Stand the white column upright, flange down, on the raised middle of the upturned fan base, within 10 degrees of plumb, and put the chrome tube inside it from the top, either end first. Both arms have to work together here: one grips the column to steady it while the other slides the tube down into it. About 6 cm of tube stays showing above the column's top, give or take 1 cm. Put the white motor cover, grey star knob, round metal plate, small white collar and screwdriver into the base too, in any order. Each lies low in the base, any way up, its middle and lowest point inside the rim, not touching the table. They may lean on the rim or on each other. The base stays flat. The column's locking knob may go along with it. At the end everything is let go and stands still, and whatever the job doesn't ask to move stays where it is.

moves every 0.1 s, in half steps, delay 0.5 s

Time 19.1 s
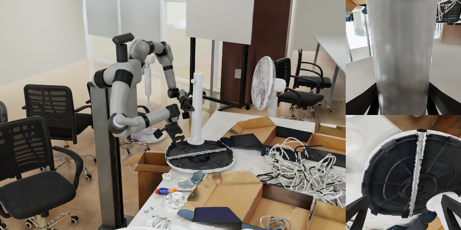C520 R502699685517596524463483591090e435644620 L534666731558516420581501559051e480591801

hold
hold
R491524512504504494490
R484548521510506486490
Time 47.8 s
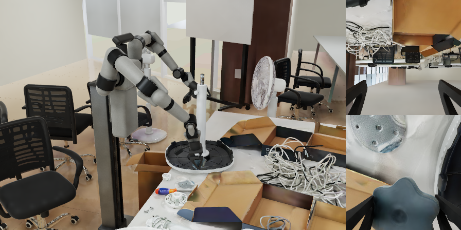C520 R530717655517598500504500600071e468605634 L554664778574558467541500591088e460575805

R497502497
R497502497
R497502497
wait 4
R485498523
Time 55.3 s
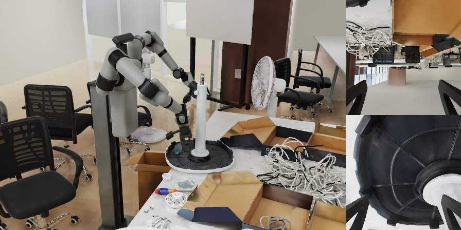C520 R520715685515599503498497600090e468608635 L554664778574558467541500591088e460575805

R483504466e494500494
R493502498
R494502502
R494502500
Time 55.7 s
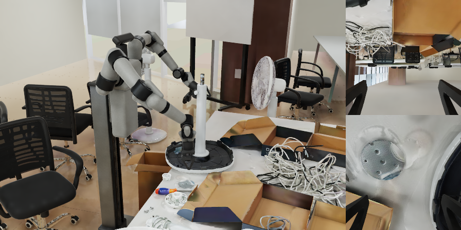C520 R515719646501600500506500600090e462607627 L554664778574558467541500591088e460575805

R496502499
R496502499
R496502499
R496502499
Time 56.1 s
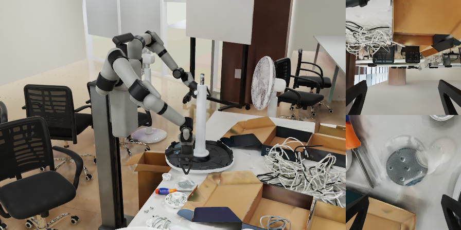C520 R514719644500600499506501600090e461609627 L554664778574558467541500591088e460575805

R496502499
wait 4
R499528504
R501554508
R498546511
R503536509
R513534502
R510536498
R502534506
R506522504
R510516503
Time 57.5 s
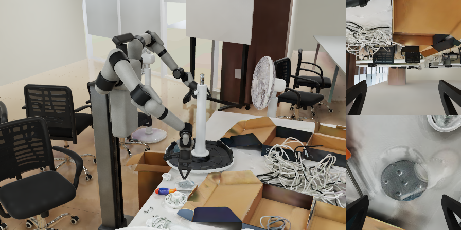C520 R512727646498600500504500600090e462614628 L554664778574558467541500591088e460575805

R509514501
R508514499
R506514500
R508514499
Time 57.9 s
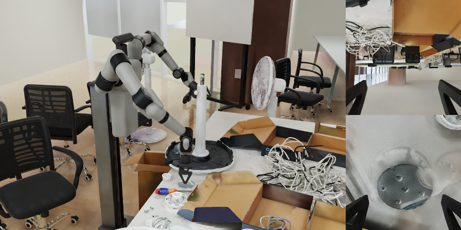C520 R512734646498600500505500600090e464619631 L554664778574558467541500591088e460575805

R509514501
R509508501
R507504502
R508500499
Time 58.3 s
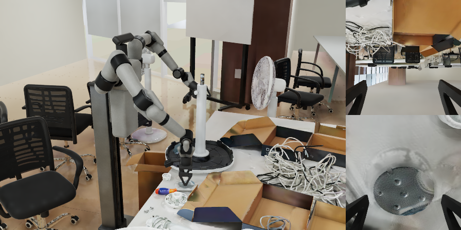C520 R513737646498600500505501600090e464621632 L554664778574558467541500591088e460575805

R508500497
R508500497
R508500497
R508500497
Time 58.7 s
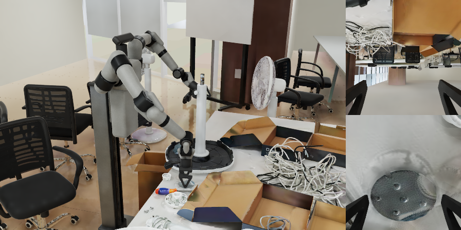C520 R513738646498600500505500600090e465622633 L554664778574558467541500591088e460575805

R508500497
R506498498
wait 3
R506504498
R508508497
